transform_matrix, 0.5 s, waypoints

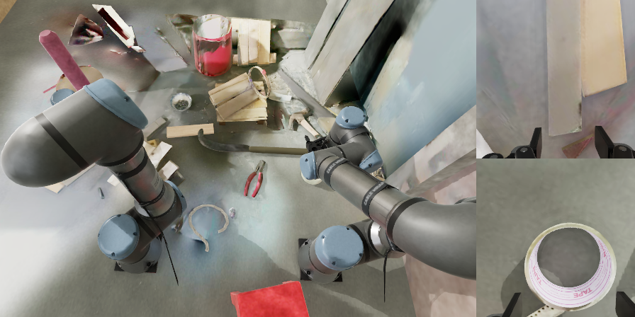R 334 -338 60, -1 -1 -100, 94 34 -1, 88. L 378 536 47, 5 7 -100, 61 79 9, 54. Camera -178 -17 1019, 48 0 -87, 4 -100 2
right matrix: -0.340 0.940 -0.007 0.334 0.940 0.340 -0.006 -0.338 -0.004 -0.008 -1.000 0.060; gripper: 0.088
left matrix: -0.793 0.606 0.052 0.378 0.609 0.790 0.071 0.536 0.002 0.088 -0.996 0.047; gripper: 0.054

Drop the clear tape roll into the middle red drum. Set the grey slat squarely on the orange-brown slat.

right matrix: -0.344 0.939 -0.002 0.337 0.939 0.344 -0.003 -0.339 -0.002 -0.003 -1.000 0.023
left matrix: -0.791 0.610 0.056 0.369 0.612 0.788 0.068 0.544 -0.003 0.087 -0.996 0.018; gripper: 0.055
